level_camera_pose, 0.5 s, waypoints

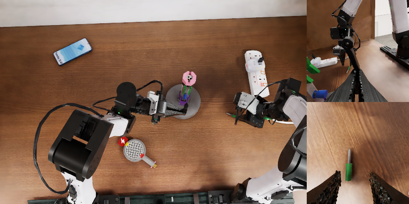R 318 876 285, -45 86 23, 38 -5 92, 42. L 82 737 243, 98 0 -17, -17 16 -97, 6. Camera 906, -1 94 35, 100 1 0
R580719321455586523538495592042 L520684311598500483483516403006

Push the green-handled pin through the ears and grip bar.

R579723319454587520540500592042 L520684311598500483483516403000
